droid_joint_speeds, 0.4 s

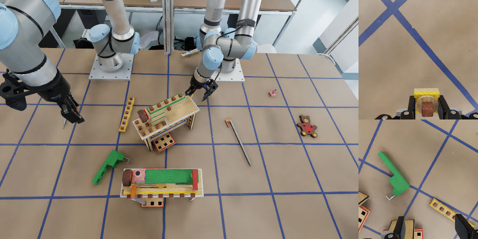R joints 84 -82 84 -92 -89 54, 565 -290 318, -1 2 -100, -86 -51 0, 66. L joints -100 -85 -139 -52 77 -60, 275 126 66, -17 -20 -96, 78 -63 0, 30. Camera 869 24 809, -50 5 -87, 2 100 4

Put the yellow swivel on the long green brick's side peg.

[0.08, 0.00, -0.03, 0.04, 0.04, 0.08, 0.25, 0.03, 0.09, 0.12, -0.26, -0.01, 0.01, 1.00]
